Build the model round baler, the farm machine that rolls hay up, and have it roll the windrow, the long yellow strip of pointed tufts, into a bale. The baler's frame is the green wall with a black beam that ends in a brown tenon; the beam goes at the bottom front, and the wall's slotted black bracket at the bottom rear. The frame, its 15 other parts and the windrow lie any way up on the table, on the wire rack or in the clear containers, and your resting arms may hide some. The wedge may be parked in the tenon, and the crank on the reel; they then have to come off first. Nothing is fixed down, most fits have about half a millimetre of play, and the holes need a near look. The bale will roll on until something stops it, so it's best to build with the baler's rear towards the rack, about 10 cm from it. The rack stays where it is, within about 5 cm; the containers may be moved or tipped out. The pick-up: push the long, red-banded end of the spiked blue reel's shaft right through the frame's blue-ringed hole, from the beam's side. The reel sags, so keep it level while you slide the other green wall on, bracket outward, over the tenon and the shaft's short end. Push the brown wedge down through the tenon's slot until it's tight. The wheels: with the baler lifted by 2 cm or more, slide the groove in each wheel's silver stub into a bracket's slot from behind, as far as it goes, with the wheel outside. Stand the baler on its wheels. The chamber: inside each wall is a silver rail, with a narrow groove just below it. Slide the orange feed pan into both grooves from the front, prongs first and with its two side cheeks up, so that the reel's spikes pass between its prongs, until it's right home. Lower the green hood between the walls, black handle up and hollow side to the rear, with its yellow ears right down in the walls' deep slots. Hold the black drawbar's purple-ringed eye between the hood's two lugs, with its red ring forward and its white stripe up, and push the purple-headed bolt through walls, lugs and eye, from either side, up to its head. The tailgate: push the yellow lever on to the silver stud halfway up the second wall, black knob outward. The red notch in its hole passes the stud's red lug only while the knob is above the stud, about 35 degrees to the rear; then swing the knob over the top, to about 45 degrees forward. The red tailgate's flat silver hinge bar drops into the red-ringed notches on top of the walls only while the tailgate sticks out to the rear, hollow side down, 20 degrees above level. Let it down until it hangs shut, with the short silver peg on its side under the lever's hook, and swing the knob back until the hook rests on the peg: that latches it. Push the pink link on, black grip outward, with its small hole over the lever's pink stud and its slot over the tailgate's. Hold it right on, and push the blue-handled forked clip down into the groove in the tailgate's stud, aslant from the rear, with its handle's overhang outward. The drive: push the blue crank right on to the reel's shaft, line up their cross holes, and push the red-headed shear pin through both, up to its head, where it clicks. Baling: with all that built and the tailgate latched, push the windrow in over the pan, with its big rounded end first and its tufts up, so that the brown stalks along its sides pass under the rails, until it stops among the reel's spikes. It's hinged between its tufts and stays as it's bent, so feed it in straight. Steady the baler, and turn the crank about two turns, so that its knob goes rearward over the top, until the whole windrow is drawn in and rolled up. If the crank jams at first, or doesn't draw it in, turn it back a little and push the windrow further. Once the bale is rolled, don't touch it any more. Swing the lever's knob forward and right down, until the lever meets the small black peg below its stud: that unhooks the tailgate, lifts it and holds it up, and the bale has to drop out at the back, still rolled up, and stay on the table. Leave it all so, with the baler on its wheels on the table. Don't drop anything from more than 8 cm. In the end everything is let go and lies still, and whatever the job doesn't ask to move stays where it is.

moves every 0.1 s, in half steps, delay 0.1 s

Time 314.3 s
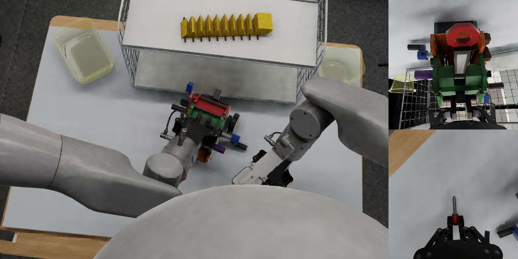C571 R536746308474592472433503574009e599638279 L505724336528571565408501539014e422633297

R488504503480532509492
R488502503480532509492
R486502501480532507492
R486502501480532507492
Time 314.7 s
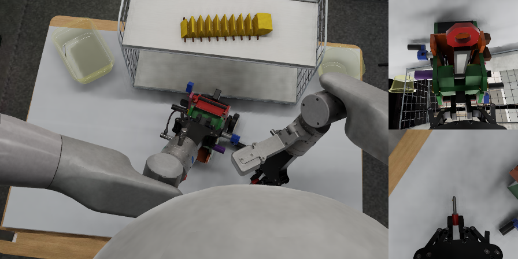C571 R534746309460586468451510587009e598641277 L505724336528571565408501539014e422633297

R484502501480532509492
R486502501480532509492
R486502501480532509492
R486502501480532509492
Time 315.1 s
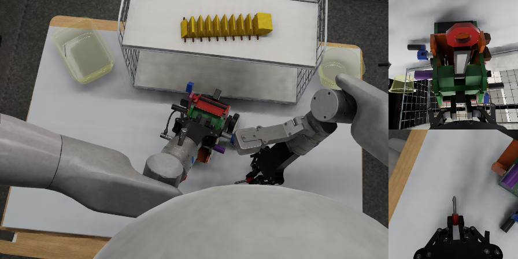C571 R531746309447578467471520594009e597645275 L505724336528571565408501539014e422633297

R486502499480532509492
R484502499478532507492
R486502499478532507492
R486502501480532509492
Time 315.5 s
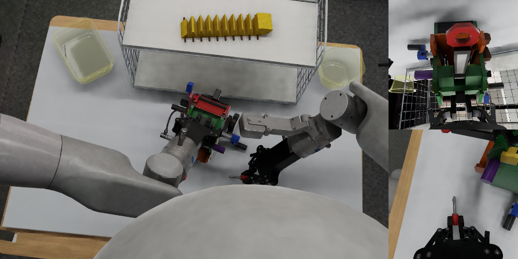C571 R528745310435570470492533594009e597649272 L505724336528571565408501539014e422633297

R486502499480532509492
R490504501480532507492
R490504501480532509492
R490502501480534509492
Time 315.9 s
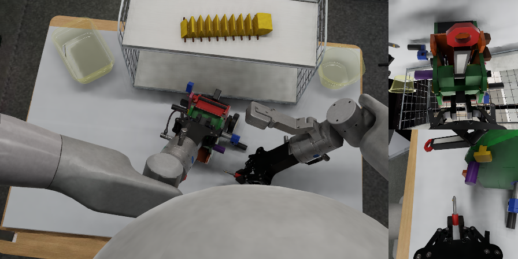C571 R524745311425561477510545589009e597652269 L505724336528571565408501539014e422633297

R490504501478534507492
R488502499479532509492
R488502501480532509492
R490502499480532509492
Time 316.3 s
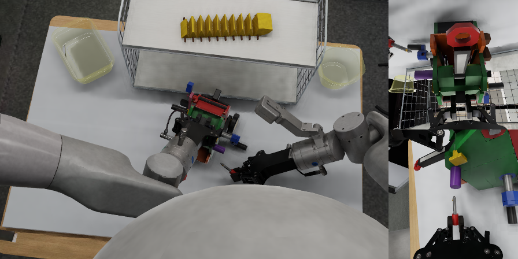C571 R522744312416554488527559577009e599655264 L505724336528571565408501539014e422633297

R490502499480532509492
R490504499480532509492
R490502499479532509492
R490502499479530509492
